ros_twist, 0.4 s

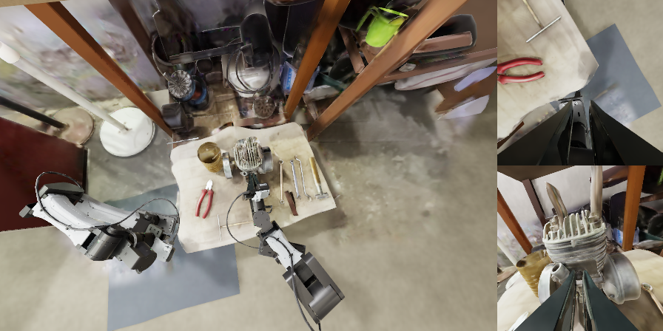R 275 -111 175, 93 38 -2, 37 -91 -20, 12. L -39 175 138, -5 -27 -96, -98 17 0, 26. Camera 136 -127 877, 25 5 -97, 20 -98 0

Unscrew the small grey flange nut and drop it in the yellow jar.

right_twist: {linear: {x: -0.002, y: -0.001, z: 0.000}, angular: {x: 0.00, y: 0.00, z: 0.00}}
right_gripper: {position: 0.006}
left_twist: {linear: {x: 0.000, y: 0.000, z: 0.000}, angular: {x: 0.00, y: 0.00, z: 0.00}}
left_gripper: {position: 0.025}
